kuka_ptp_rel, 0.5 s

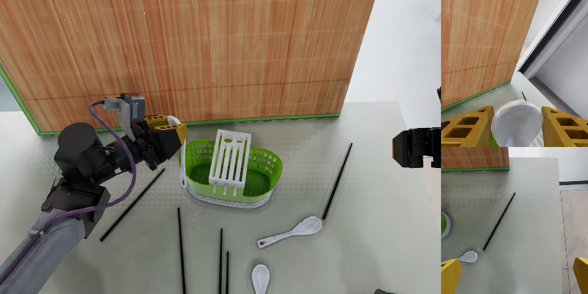R joints -13 77 99 -83 -5 -11, 275 -358 315, 49 -2 -87, -1 -100 1, 93. L joints -16 78 48 23 41 -27, 360 93 284, 54 -84 -9, -69 -50 52, 37. Camera 32 22 849, 44 -2 -90, -5 -100 -1

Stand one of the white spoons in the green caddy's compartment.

L: PTP_REL {A1 -1.09, A2 4.86, A3 0.06, A4 7.93, A5 -0.86, A6 3.98}
L: GRIP(0.0)
